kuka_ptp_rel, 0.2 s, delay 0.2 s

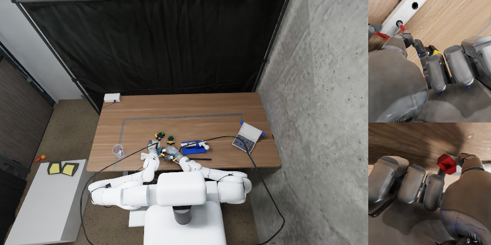R joints -34 -32 -74 -108 -20 -32 -12, 409 161 14, 0 58 -81, -100 0 0, 26, tips -61 -146 232, -59 -181 233, -30 -144 134, -9 -147 131, 10 -154 123. L joints 39 64 67 -143 87 57 -60, 411 191 90, 6 28 -96, 97 19 12, 4, tips -55 161 218, -55 175 221, -30 153 127, -9 155 123, 10 161 115. Camera -190 -2 1392, 54 -2 -84, -5 -100 -1

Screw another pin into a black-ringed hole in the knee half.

R: GRIP(0.0)
L: PTP_REL {A1 0.23, A2 -0.25, A3 0.15, A4 0.62, A5 -0.27, A6 0.04, A7 0.78}
L: GRIP(0.0)
